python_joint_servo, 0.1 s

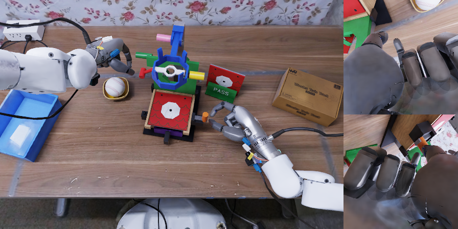R joints 2 -71 -114 -107 27 21 -47, 513 -132 129, 29 85 -44, -93 36 7, 8, tips -42 -152 230, -40 -167 230, -19 -143 134, -1 -140 129, 18 -149 122. L joints -66 20 161 -94 -72 4 23, 662 110 191, -2 -31 -95, 95 30 -12, 14, tips -55 153 223, -54 174 223, -29 149 127, -8 150 123, 8 157 114. Camera 149 -4 863, 46 -1 -89, -4 -100 -1
right.servo_j([0.042, -1.247, -1.990, -1.866, 0.473, 0.375, -0.817])
right.gripper.move(0.008)
right.move_thumb(-0.042, -0.152, 0.230)
right.move_index(-0.040, -0.167, 0.230)
right.move_middle(-0.019, -0.143, 0.134)
right.move_ring(-0.001, -0.140, 0.129)
right.move_little(0.018, -0.149, 0.122)
left.servo_j([-1.154, 0.345, 2.809, -1.635, -1.257, 0.073, 0.401])
left.gripper.move(0.014)
left.move_thumb(-0.055, 0.153, 0.223)
left.move_index(-0.054, 0.174, 0.223)
left.move_middle(-0.029, 0.149, 0.127)
left.move_ring(-0.008, 0.150, 0.123)
left.move_little(0.008, 0.157, 0.114)

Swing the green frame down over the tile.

right.servo_j([0.023, -1.252, -1.965, -1.870, 0.470, 0.367, -0.808])
right.gripper.move(0.009)
left.servo_j([-1.142, 0.307, 2.833, -1.564, -1.129, 0.040, 0.383])
left.gripper.move(0.016)
